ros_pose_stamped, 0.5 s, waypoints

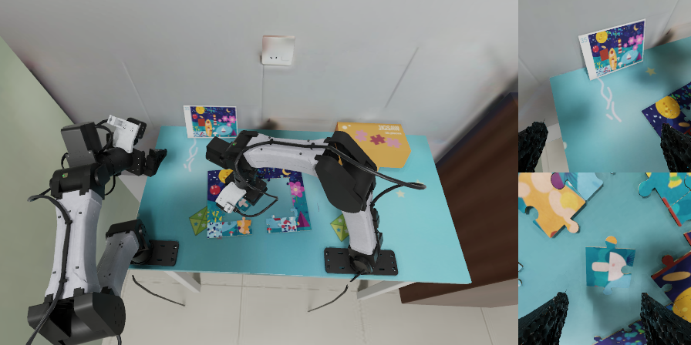R 173 20 44, 0 -1 -100, 58 82 -1, 61. L 231 282 198, 76 -33 -57, -39 -92 1, 94. Camera -195 -25 826, 50 1 -87, 4 -100 1
right_pose: {position: {x: 0.1730, y: 0.0202, z: 0.0437}, orientation: {x: 0.304, y: 0.953, z: -0.006, w: 0.003}}
right_gripper: {position: 0.0611}
left_pose: {position: {x: 0.2312, y: 0.2819, z: 0.1979}, orientation: {x: 0.868, y: -0.175, z: 0.455, w: 0.097}}
left_gripper: {position: 0.0940}

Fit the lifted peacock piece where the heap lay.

right_pose: {position: {x: 0.1665, y: 0.0322, z: 0.0228}, orientation: {x: 0.319, y: 0.948, z: 0.011, w: 0.006}}
right_gripper: {position: 0.0620}
left_pose: {position: {x: 0.2311, y: 0.2818, z: 0.1978}, orientation: {x: 0.868, y: -0.175, z: 0.455, w: 0.097}}
